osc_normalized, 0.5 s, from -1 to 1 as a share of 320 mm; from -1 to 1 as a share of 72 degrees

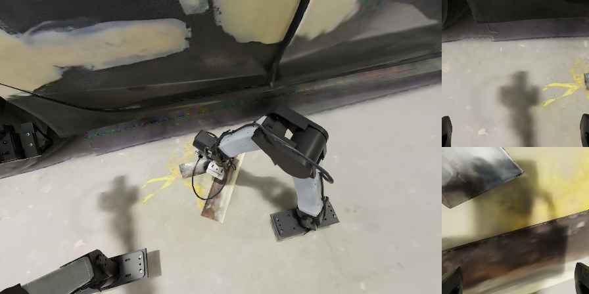R 282 -102 54, 22 -6 -97, 72 -67 21, 85. L 280 351 425, 48 -1 -88, 0 -100 1, 98. Camera -24 -20 822, 44 -11 -89, -25 -97 0

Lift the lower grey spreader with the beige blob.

[-0.020, -0.251, 0.005, 0.033, -0.176, -0.479, -0.74, 0.000, 0.000, 0.000, 0.000, 0.000, 0.000, -1.00]
